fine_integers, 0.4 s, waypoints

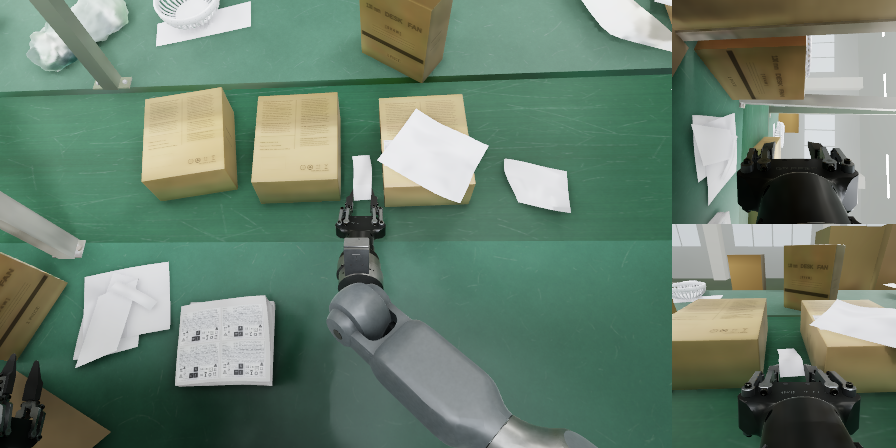R 568 -170 47, 92 -1 -39, -1 -100 0, 36. L 210 346 181, 98 17 -10, 10 2 99, 49. Camera 152 -200 872, 39 9 -92, 3 -100 -9
56764,-16965,4718,26131,-162,17354,3550,20999,34597,18147,11844,14234,12766,4880

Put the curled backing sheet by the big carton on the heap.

56829,-16890,4919,26126,-186,17418,3016,20986,34602,18130,11850,14250,12765,4952
